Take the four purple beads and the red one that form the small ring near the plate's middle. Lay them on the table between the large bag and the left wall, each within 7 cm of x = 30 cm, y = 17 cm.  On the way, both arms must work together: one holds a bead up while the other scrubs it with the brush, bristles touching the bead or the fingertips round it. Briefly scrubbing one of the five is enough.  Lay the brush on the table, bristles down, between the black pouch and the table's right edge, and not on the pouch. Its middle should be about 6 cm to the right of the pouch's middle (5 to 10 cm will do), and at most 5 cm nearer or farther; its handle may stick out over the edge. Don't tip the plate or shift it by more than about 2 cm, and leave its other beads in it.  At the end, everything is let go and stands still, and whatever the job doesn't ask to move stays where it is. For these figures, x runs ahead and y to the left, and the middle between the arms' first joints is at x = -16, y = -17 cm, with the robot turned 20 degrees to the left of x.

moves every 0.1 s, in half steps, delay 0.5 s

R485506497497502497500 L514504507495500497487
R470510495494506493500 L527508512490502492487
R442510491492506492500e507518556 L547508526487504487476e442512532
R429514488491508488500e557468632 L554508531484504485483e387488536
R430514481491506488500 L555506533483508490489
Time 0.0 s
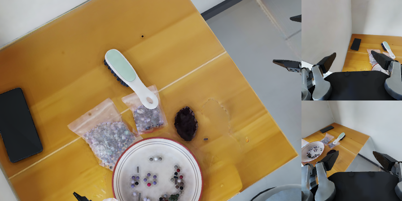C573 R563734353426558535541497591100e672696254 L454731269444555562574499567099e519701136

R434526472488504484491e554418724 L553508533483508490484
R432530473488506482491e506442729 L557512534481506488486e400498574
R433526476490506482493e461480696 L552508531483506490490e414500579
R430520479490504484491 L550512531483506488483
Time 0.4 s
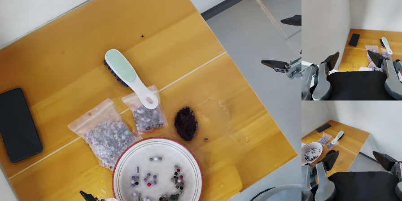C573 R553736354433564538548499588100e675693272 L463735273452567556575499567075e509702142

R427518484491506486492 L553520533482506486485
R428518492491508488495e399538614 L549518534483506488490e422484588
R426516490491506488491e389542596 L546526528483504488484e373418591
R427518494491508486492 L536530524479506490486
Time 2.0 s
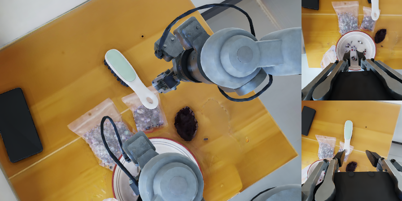C573 R505758343475594524571501571064e615705342 L500762288492599513582499557016e463686198

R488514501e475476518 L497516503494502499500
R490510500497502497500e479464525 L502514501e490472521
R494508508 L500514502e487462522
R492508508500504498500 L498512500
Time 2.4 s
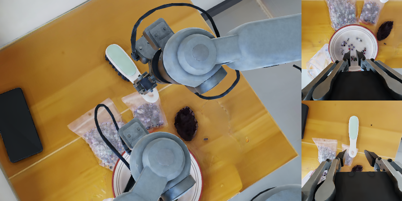C573 R497764342483596520574499567057e602699348 L502771289499600503583499556016e461682206

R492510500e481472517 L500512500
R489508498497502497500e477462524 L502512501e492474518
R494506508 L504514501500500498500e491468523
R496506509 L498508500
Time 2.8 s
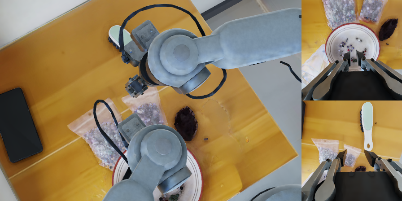C573 R495767342486597519575498566057e597696350 L502774289500600501583499556016e460678211

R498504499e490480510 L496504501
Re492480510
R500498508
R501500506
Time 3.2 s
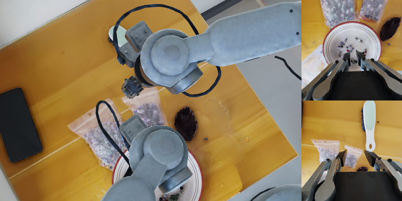C573 R494768342487598518576498565057e594692352 L503776290501600501583499556016e459675213

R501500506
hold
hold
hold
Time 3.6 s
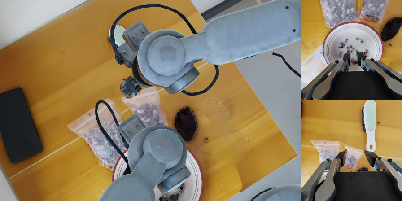C573 R493769341487598517576498565057e593690353 L503776290500600501583499556016e458673214

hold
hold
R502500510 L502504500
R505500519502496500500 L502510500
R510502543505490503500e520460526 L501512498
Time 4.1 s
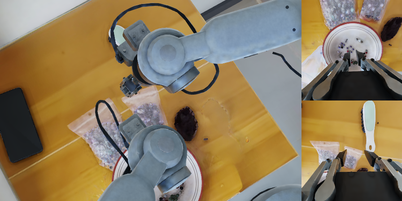C573 R493768342487598518576498565057e593689354 L503776290501600501583499556016e458673214

R514502558505486505500e532448532 L501512498e497484513
R518506570507488503500 L500512498e495480515
R511512557505488503500 L496510499
R511514539502492501500 L497508497
R506520525500498500494e502482508 L500506500
R499528513500500500494e491484506 L500506498
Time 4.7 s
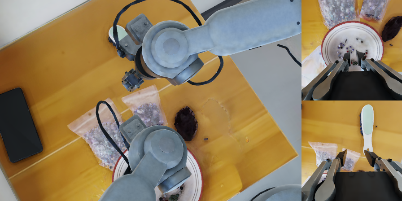C573 R495769351484597519571498570057e597685357 L504778290501600501583498556016e458673215

R501528514 L500506498
R500522508 L500506498e498490509
R497518503 L500504498e498488509
R497514497 L498502500
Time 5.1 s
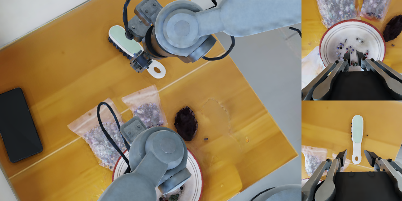C573 R496772357482596519568498574055e601681359 L503779290501600501583499555016e458671216

R497514495500500500494e489486505 L500506500
R495514495500498500494e485484506 L500510500
R496510499 L500514498
R494510499 L500516498
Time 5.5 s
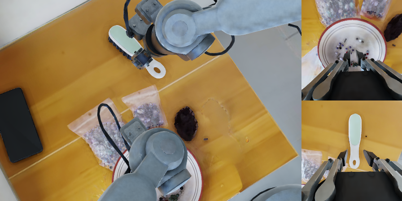C573 R497776361482596520568498573051e600679360 L503780289501600501583499555016e458671217

R495508495 L501512498
R497506495498500500480 L502506500500500500493
R499504494498500500480e491486504 L500502500500500500493
R499504494500500500460e489482507 L500502500500500500492
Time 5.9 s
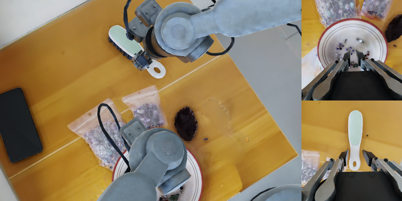C573 R497779361482596520568497573046e599678360 L503782290501600501583499555016e458671218

R498500499502498500469
R497500497500498500470
R497500495498500500470
R497500497
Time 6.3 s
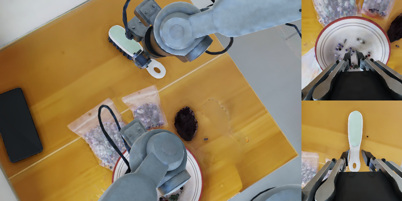C573 R496780361482596520568498573031e598677360 L503783290501600501583499556008e458671218

L500500500500500500505
hold
hold
hold
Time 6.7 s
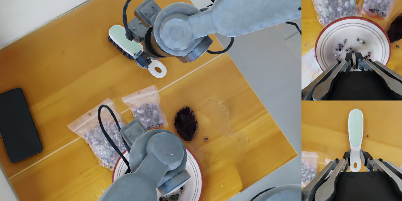C573 R496780360482596519568498573031e597676361 L503783290501600501583499556007e458671218

hold
R504490491 L500490502502502501500
R510478481 L499478504504502501500
R516466470493494504490 L496468507517510504500
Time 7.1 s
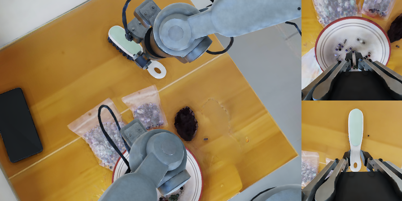C573 R496780360482596519568498573031e597676361 L503783290501600501583499556007e458671218

R519458469483488508490 L491462512528516506500
R520458471478486511490 L500462508528518506500
R518462471475484514490 L500464510528518506500
R521468468473482515490e560460509 L499466515530518505500
R525470474473484515490e553458508 L495470515530518507500
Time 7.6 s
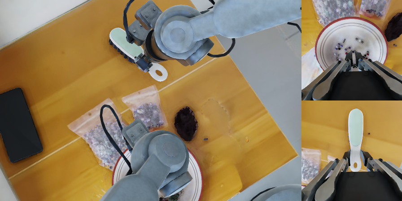C573 R498777356481597517567500574031e600674362 L502780291499600507585497553007e458670215

R527472473474484512490 L494474520530518507500
R528476471474484512490 L495478524528518506500
R528480469474484512490 L491482525528518506500
R530484470474484510490e505428511 L492486527530518505500e505508452
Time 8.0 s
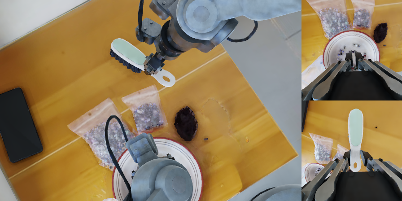C573 R501768347470595492555524580031e612668363 L501772296496595532592491538007e455667203

R531484474474482510490e494430512 L489490523528516506500e508512453
R532484480476484512490 L489490525528516506500
R532488478476486512490 L486486528528516508500
R531488472474484510490 L485490524528516508500
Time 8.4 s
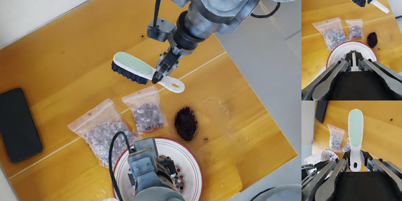C573 R504763339463589472543543579031e618662364 L500768302497586551597489524007e455666194

R527486473474484510490e482488504 L485488524528516506500
R520488479479486509490 L484492518522514505500
R513492485485492506490 L484494512515508505500
R509488477483490508490 L487486513520510506500
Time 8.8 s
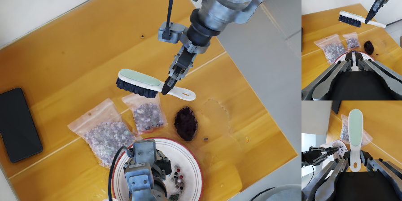C573 R510759330460575447525564572031e617652366 L499763310502570571599491506007e456667187

R511482467478486511490e458494504 L490478519526516506500
R507488476481490506490e452486505 L486486511520512506500
R504496493490492502490 L485494508513506505500e506512488
L492498502507502503500e506510490
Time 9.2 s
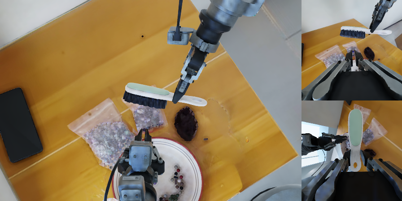C573 R513755325461563433514576563031e614651367 L497760314508557581600494495007e457667184

L494500499
R504502499 L496496501
R503502497 L496496501
L496498501
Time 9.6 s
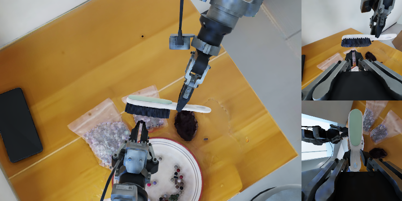C573 R514752320463553424506583555031e609651367 L496757317513547587599499486007e457668183

L496498501
L496498501
hold
R495508489
R488516476
R481512478
R474502485e453486501
R469500499500498498490e440480499
R470502505
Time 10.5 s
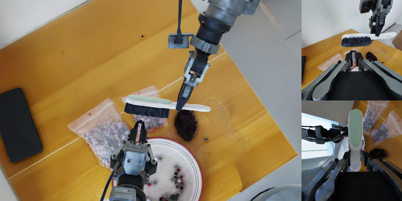C573 R514753320463553424505583555031e607651367 L496757317512547588599499486007e457669182

R495500503501496498490 L504496501
R522498499 L504498501
R538500495500496498490e498474500
R539500493e494470501
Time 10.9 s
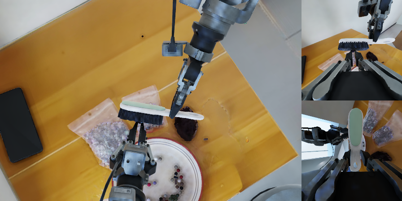C573 R510754317464552423506584554031e602651367 L495758317512547588599499487007e457669182

R508500498500496498490
R478496501
R460498503500496498490
R460500505e438490490
